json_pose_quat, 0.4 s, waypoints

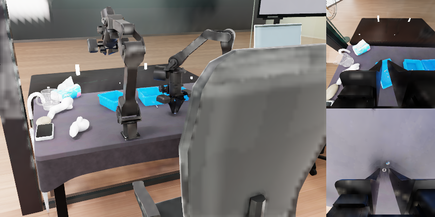R 162 -41 15, 0 0 -100, 27 -96 -1, 19. L 354 230 279, 77 0 -64, -1 -100 -1, 12. Camera -1027 516 521, 86 -36 -35, -38 -92 0
{"right": {"position": [0.162, -0.041, 0.015], "rotation": [0.003, -0.990, -0.139, 0.001], "gripper": 0.019}, "left": {"position": [0.354, 0.230, 0.279], "rotation": [0.001, -0.905, 0.005, -0.426], "gripper": 0.012}}

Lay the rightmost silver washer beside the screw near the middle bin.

{"right": {"position": [0.162, -0.042, 0.012], "rotation": [0.002, -0.990, -0.138, 0.001], "gripper": 0.002}, "left": {"position": [0.354, 0.231, 0.279]}}
